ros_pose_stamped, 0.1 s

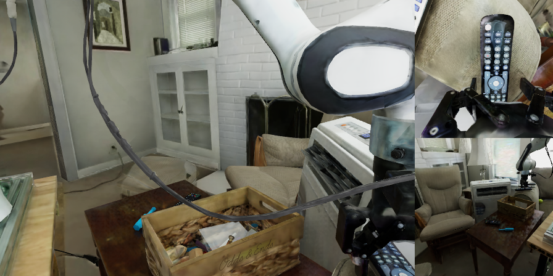R 529 -425 150, -1 0 -100, -79 61 1, 80. Camera 195 -559 425, 45 86 -24, 88 -48 -6
pose: {position: {x: 0.5291, y: -0.4246, z: 0.1500}, orientation: {x: 0.440, y: -0.898, z: -0.002, w: 0.002}}
gripper: {position: 0.0801}

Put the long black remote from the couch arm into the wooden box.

pose: {position: {x: 0.5287, y: -0.4247, z: 0.1508}, orientation: {x: 0.440, y: -0.898, z: -0.002, w: 0.002}}
gripper: {position: 0.0761}
